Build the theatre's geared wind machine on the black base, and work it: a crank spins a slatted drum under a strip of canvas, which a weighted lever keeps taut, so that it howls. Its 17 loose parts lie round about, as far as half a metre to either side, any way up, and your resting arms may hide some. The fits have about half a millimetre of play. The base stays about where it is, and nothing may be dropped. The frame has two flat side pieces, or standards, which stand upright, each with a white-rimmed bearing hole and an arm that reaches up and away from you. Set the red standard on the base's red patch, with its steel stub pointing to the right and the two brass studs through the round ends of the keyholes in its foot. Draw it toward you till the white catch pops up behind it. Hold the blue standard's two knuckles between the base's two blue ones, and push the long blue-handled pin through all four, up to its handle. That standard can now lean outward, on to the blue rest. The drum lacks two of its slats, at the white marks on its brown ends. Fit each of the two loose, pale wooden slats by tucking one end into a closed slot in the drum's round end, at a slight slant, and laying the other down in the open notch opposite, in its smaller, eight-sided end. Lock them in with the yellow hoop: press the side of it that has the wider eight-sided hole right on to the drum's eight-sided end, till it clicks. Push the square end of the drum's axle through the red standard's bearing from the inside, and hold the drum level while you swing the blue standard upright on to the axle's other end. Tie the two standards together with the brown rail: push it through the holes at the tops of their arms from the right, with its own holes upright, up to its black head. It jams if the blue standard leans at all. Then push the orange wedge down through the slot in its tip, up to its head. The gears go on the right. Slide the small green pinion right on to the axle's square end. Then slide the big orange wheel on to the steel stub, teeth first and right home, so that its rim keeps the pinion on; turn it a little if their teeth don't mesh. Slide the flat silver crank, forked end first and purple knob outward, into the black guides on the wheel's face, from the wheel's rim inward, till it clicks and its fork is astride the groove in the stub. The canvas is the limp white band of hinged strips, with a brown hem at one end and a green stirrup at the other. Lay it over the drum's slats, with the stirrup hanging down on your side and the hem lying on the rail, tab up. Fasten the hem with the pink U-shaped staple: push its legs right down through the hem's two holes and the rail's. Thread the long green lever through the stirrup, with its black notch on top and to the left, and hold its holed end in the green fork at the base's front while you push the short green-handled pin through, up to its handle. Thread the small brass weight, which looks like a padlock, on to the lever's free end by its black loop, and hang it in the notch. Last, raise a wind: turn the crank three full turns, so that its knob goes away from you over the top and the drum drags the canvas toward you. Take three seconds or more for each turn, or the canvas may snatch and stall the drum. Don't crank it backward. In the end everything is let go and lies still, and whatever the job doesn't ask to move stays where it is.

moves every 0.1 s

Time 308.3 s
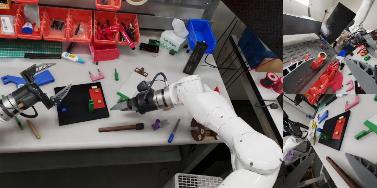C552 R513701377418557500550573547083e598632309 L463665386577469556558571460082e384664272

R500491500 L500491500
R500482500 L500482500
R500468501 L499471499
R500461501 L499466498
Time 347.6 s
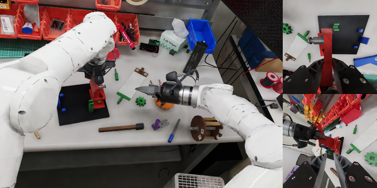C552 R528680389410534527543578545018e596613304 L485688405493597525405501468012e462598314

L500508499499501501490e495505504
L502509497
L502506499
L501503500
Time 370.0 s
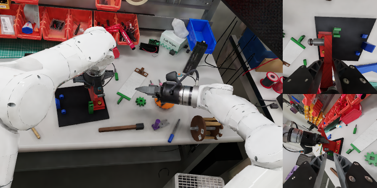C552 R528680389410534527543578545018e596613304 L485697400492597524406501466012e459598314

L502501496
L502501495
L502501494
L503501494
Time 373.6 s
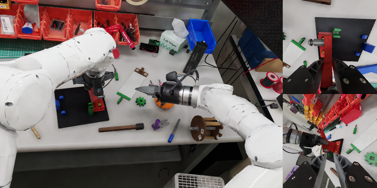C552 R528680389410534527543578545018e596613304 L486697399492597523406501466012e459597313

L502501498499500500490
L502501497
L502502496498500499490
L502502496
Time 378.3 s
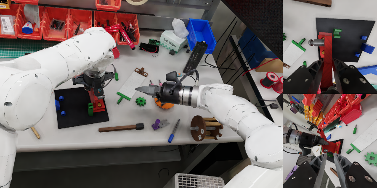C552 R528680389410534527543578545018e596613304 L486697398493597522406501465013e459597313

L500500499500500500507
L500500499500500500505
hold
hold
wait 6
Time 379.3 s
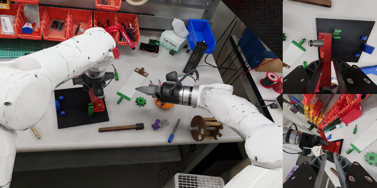C552 R528680389410534527543578545018e596613304 L486697397493597522406501465019e459597313

L500500500500500500481
L500500500500500500481
L500500500500500500489
L500500500500500500489
L500500500500500500489
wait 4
L500500501500501500490
L500500501500502500490
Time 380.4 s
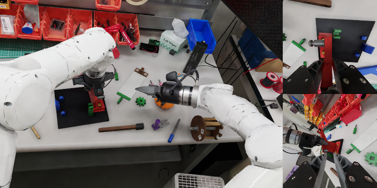C552 R528680389410534527543578545018e596613304 L486697397493597522406501466012e459597313

L500500502499503501490
L500500502499503501490
L501500503500504501490
L500500503500504500490
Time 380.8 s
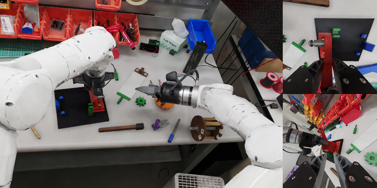C552 R528680389410534527543578545018e596613304 L486697398493597522405500470012e459597314

hold
hold
hold
hold
L500500499
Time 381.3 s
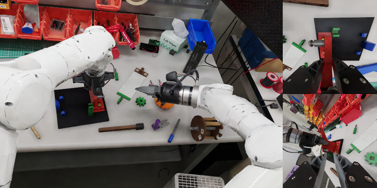C552 R528680389410534527543578545018e596613304 L486697398494597522404500471012e458598314

hold
L500500498
L500500497
L501501497
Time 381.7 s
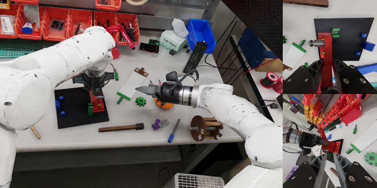C552 R528680389410534527543578545018e596613304 L486697398494597522404500471012e458597314

L501501497
L501500497
L501500497
L502501497
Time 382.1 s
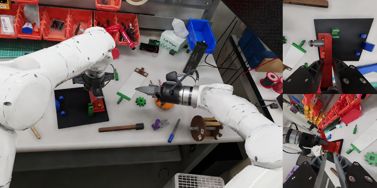C552 R528680389410534527543578545018e596613304 L486697397493597522404500471012e458597313

L502501496
L502501495
L502501494
L500500500
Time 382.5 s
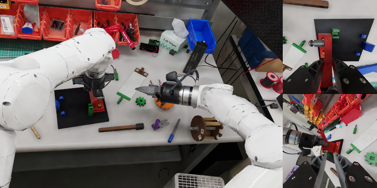C552 R528680389410534527543578545018e596613304 L486697397494597522404500471012e458596313

L500500500500500500490
hold
hold
hold
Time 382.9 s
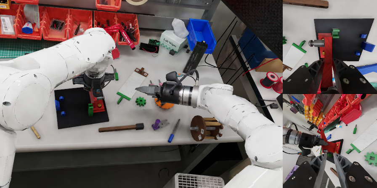C552 R528680389410534527543578545018e596613304 L486697397493597522404500471012e458596313

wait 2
L501500501
L502500500
L502500500499501500490
L502500500
L502501500
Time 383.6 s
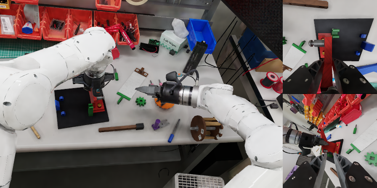C552 R528680389410534527543578545018e596613304 L486697397494597522404500471012e458597313

L503501499
L503501498
L503501498
L503501497
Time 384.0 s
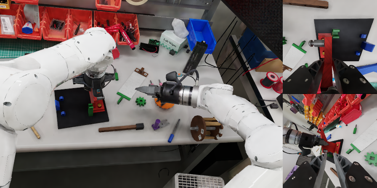C552 R528680389410534527543578545018e596613304 L486697397493597522404500471012e458596313

L503501497
L503501496
L502501496
L502501496
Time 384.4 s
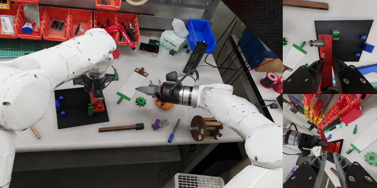C552 R528680389410534527543578545018e596613304 L487697396493597522404500471012e458596313

L502501496
L502501496
L502501496
L502501497
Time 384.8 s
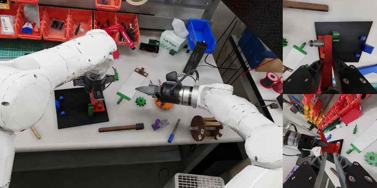C552 R528680389410534527543578545018e596613304 L487697395493597522404500471012e458595312

L501501497
L502501497
L502501497
L502501497
L502501497
L502501497
L502501497
L500500500
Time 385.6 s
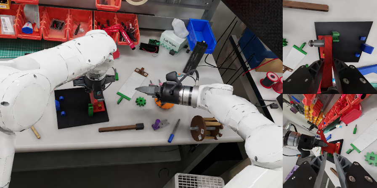C552 R528680389410534527543578545018e596613304 L487697395493597522404500471012e458595312

L500500500500500500490
hold
hold
hold
